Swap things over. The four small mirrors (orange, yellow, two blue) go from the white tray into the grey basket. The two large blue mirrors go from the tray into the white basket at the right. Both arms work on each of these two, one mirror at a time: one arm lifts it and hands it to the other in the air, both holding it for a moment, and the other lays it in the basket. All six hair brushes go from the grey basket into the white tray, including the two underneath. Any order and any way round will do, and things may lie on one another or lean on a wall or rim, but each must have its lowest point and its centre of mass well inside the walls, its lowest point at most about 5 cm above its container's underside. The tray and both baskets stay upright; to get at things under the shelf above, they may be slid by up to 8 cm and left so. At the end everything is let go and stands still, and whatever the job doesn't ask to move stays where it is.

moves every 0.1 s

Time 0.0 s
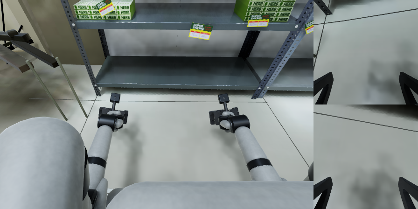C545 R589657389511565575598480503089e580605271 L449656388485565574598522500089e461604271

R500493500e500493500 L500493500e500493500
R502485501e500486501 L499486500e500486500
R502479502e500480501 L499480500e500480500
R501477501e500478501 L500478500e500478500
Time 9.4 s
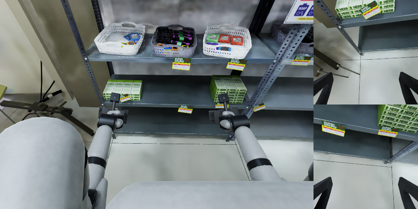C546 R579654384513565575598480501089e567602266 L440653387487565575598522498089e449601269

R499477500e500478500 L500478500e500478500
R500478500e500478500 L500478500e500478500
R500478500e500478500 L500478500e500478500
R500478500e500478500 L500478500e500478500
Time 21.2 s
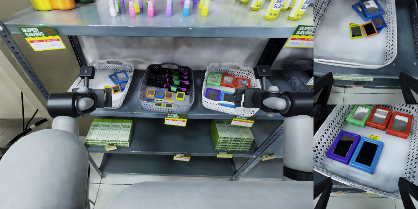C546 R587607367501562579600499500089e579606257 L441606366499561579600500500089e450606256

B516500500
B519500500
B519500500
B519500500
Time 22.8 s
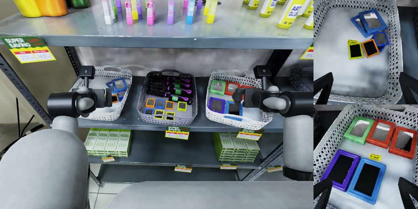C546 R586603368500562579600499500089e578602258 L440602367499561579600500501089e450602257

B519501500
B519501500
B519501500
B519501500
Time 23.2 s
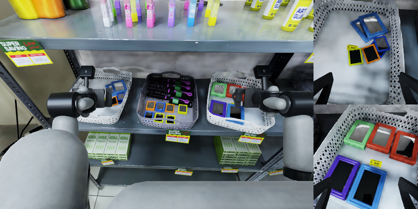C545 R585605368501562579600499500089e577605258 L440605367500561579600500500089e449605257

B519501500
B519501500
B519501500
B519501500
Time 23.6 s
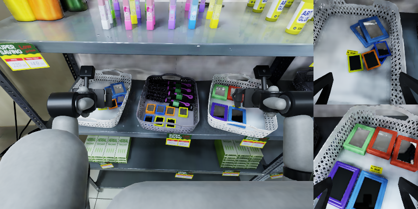C546 R588607366501562579600499500089e579607257 L442607366500561579600500500089e451606256

B519501500
B519502500
B519502500
B519502500
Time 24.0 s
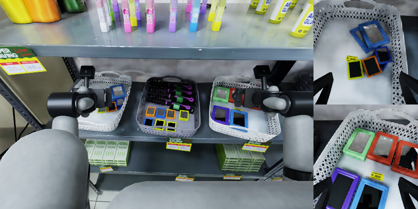C546 R588607370500562579600499501089e581606260 L443606367499561579600500501089e453606257

B519501500
B519501500
B519501500
B519501500
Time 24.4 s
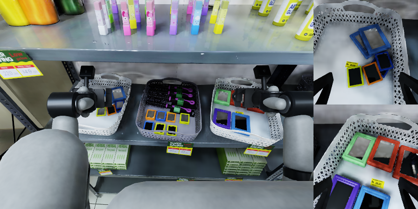C545 R588603368502562579600499499089e578602258 L442602369500561579600500499089e450602259

B519501500
B519501500
B519501500
B519501500
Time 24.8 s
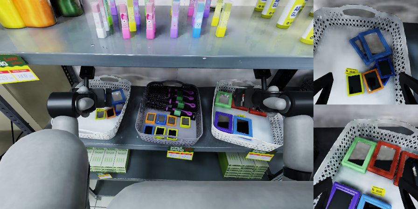C545 R586605366501562579600499499089e577605257 L441605367500561579600500499089e449605257

B519501500
B519501500
B519501500
B515501500
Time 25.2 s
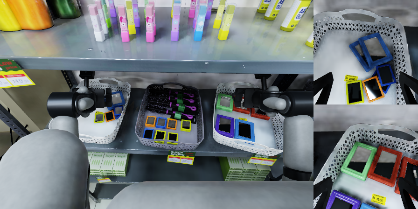C545 R589606367501562579600499500089e581606257 L444606367500561579600500500089e452606256

B510501500
B505501500
hold
hold
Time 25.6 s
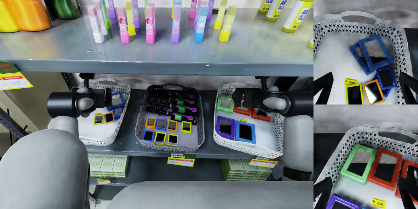C546 R588607366501562579600499500089e579606256 L442606366500561579600500500089e451606257

hold
L499505509497497499500
L499511517495495498500
L499519532491491498500
L497523543488488498500
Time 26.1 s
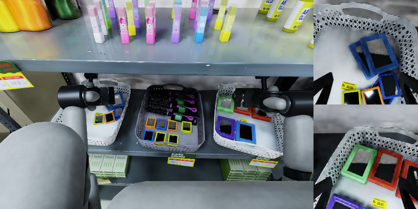C546 R588607366501562579600499500089e579606256 L442614375496569572600497508089e455603267

L501525548485487496500
L503520548484486496500
L509513541482487497500
L511507534481488496500
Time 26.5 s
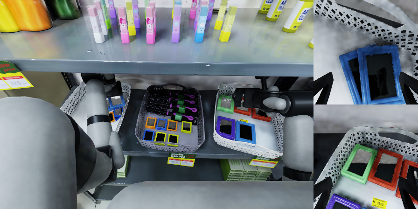C546 R588607366501562579600499500089e579606256 L442626390488586550596497528089e466590291

L510500523484490497500
L512495516487492498500e524440541
L508492511494496500500e517462523
L509492508
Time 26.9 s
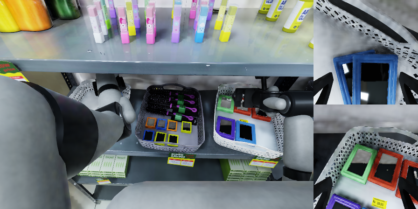C546 R588607366501562579600499500089e579606256 L444627395485593534593501538089e473572306

L505494505
hold
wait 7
L501508502
L503516504500501500500
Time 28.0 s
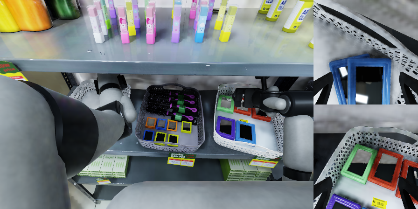C546 R588607366501562579600499500089e579606256 L446628397486592536593500537089e474571306

L503518501
L499512499
L496508501e505493503
L497512499e506492503
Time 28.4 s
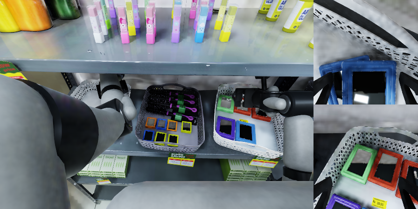C546 R588607366501562579600499500089e579606256 L445634397485592535593501537089e474570307

L501507499
L504504500
L502503498499501499466
L501503497499500499466
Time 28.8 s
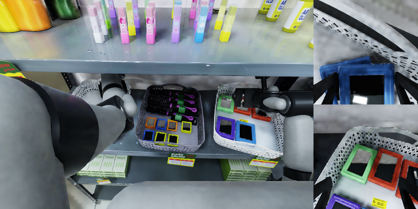C546 R588607366501562579600499500089e579606256 L446634398486592536593500536075e475569307

L500503496499500499479
L499504496498500500483
L499504495498500500483e502496501
L500503497498500500483
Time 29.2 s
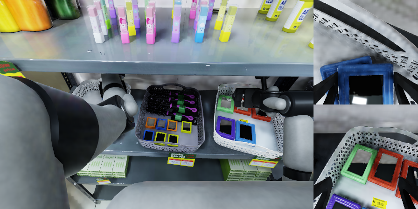C546 R588607366501562579600499500089e579606256 L446634398486592536594500535073e475569307

L500492497
L501481498
L499473499
L501468504
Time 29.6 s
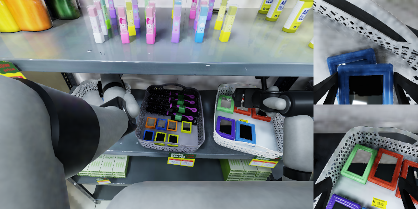C546 R588607366501562579600499500089e579606256 L446630395487594533593500536073e476569307

L500476506
L499488504
L499492503
L499493503
L499493503
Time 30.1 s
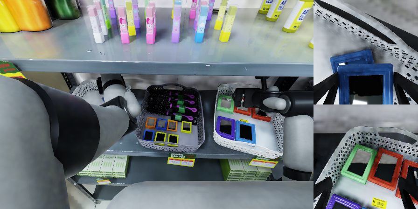C546 R588607366501562579600499500089e579606256 L446627396487593533593500536073e477569307

L499493503
L500494503
L499495503
L499496502
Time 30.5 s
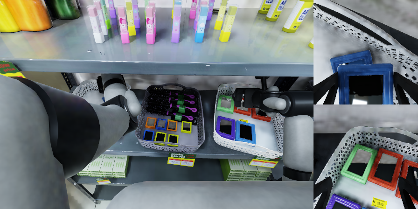C546 R588607366501562579600499500089e579606256 L446625396486593534593500536073e477569307

L499498501
L499500499
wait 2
R491498501501498505500 L499496501505502493490
R482497501501495509500 L499492501510505486490
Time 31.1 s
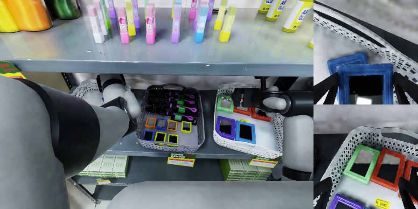C546 R585606367497561579600503502089e578606257 L447623398494591540594491533073e476571306

R469496502503490515500 L499490499513508483490
R464495501504488519500 L500491497514510482490
R462494501504488521500 L507489496514511482490
R462495500503488521500e497501497 L512484495514512483490
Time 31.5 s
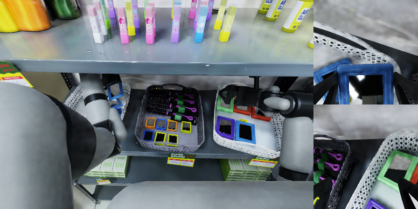C546 R569604368467552579594529520089e575607257 L450616399524578558591462514073e467582299

R462495499503488521500e499500496 L522479494514513482490
R465494498503489520500 L528478491514513481490
R465495497503489520500 L533478487513514481490
R462493497503488521500 L537478485512514480490
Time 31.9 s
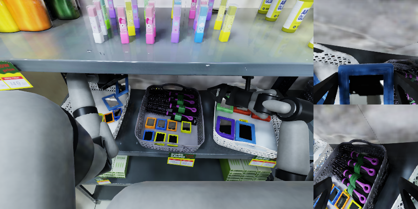C546 R557602367445538574580549534089e573608256 L460607396550558564580441491073e462588293

R463492497503488521500e497501497 L540477482511514480490
R461492496503487522500e498500497 L542476480511515479490
R462492495503488521500 L544478477511515479490
R463493494503488521500 L545481475511514479490
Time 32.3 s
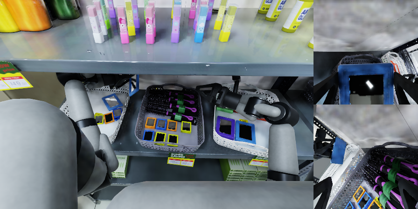C546 R540598366423512562551570550089e570609256 L478595388578526557552423463073e462595286

R462490493503488521500 L547482473511514479490
R464490494503488521500 L550482472510515478490e507515480
R464489493503488522500 L548482471510515478490e508514480
R465489493502488522500 L546483471510514478490
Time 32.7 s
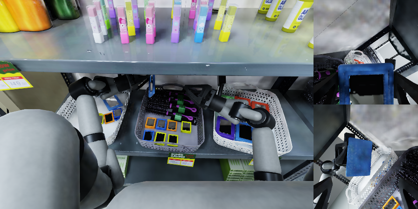C546 R524594363413485547519578559089e567609257 L497587377591492541519420443073e466601279

R471489494502491518500 L535488475508510482490
R478491496502493514500 L530488480506508486490
R489494498501496507500 L515492489503504492490
R496498500 L506495496501502497490
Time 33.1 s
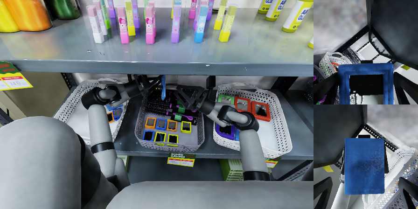C546 R517593361413471540501579561089e564610257 L506585371592476532501422438073e470604275

L501497499e495499499
R500498500 L501497498
R500497500
R500498500 L501502500
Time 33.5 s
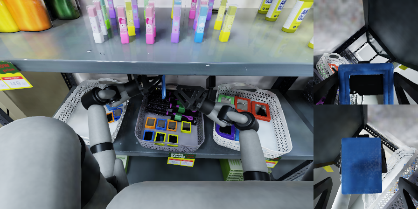C546 R517593361413471540501580561089e564610257 L506583370591474531499423437073e469604275

hold
hold
hold
hold
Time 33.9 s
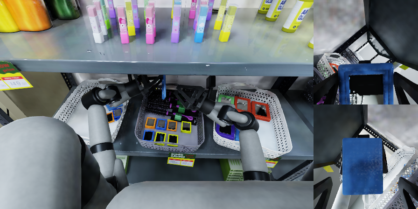C546 R517593361413471540501579561089e564610257 L506584370592474531500423437073e469604274

hold
hold
R492497500501500501500
R485496500501499502500
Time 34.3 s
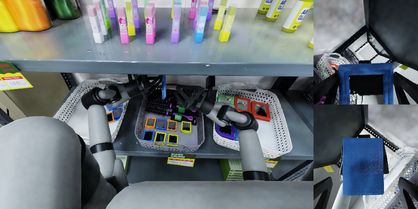C546 R515592361413469539500579561089e563610258 L506584370592474531500423437073e469604274

R485496500
R489498501
R490500502500500500500
R488499501
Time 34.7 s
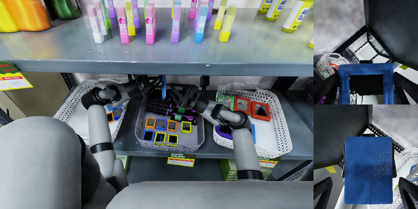C546 R510590360413467537497579562089e561610258 L506584370592474531500423437073e469604274

R491500501
R493499501500501501500
R493500501
R492501501
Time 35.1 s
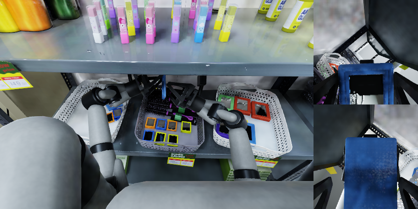C546 R508589361414466537496578563089e560610259 L506584370592474531500423437073e469604274

R492502501
R494501500
R498501501500500500465
R499501501500500500465
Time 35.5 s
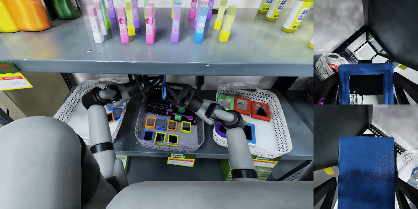C546 R506590362414467538498578563075e559610259 L507583370592474530499423437073e469604274

R499500499500499500477
R498500498499499500482
R498501497499499500482
R498501498499499500482
R498500498
R498500498
R498500498
R498500499
hold
R498500499
R498500498
R499500498
R499500498 L500500501500500500518
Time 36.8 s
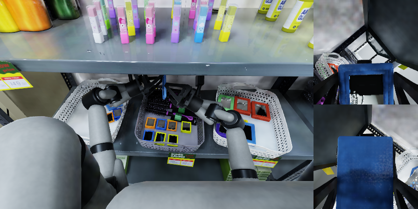C546 R506590362414467538498578562073e559610259 L507583370592474530499423437073e469604274

R499500499 L500500501500500500518
L500500500500500500515
L500498499
L500498499
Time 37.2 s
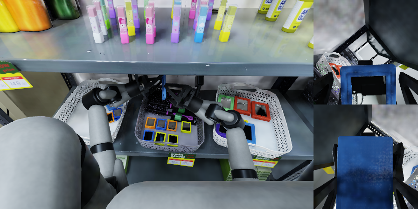C546 R506591361413468538497579562073e559610259 L506584370592474531499422437088e469604274

L500498500
hold
L489499500
L478499501
R509503503503499495490 L472505511497495505500
R519507506505498489490 L476510519494492509500
